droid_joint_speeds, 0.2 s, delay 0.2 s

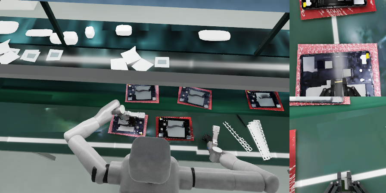R joints 18 93 -75 -115 92 -15 -27, 338 -443 14, 71 -11 -70, -15 -99 0, 12. L joints -65 48 85 -92 -22 30 -57, 402 114 23, -2 -43 -90, -100 6 0, 17. Camera -88 35 1317, 50 1 -87, 5 -100 2

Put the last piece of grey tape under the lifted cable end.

[0.03, 0.12, 0.03, -0.11, 0.04, 0.03, 0.00, 0.84, 0.13, 0.12, -0.09, 0.14, -0.16, -0.40, -0.04, 0.80]
